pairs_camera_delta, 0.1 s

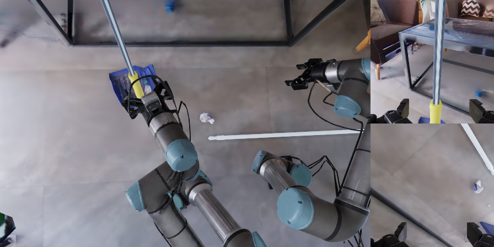R 442 -201 1083, -48 -10 87, -61 75 -24, 88. L -143 -121 823, -45 -67 59, 88 -46 14, 88. Camera 1384, 9 -14 -99

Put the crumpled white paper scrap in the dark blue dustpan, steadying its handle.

R: position x=-79 y=+47 z=+52 rotation rx=+1.6 ry=+0.3 rz=-8.5 | L: position x=+0 y=+0 z=+0
